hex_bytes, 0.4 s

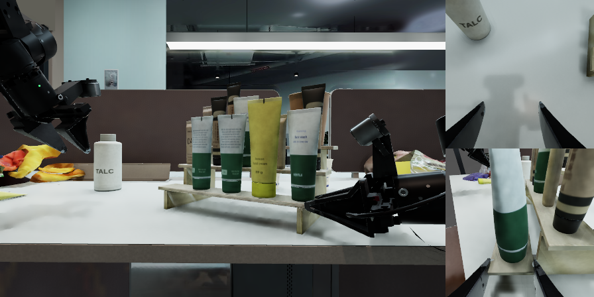R 136 77 353, -82 17 55, 56 1 83, 49. L -282 1 480, 22 76 61, 94 1 -35, 57. Camera 116, 0 0 100, 100 0 0

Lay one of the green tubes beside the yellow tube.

800800800800800800868895ACD7757439838AE5B0
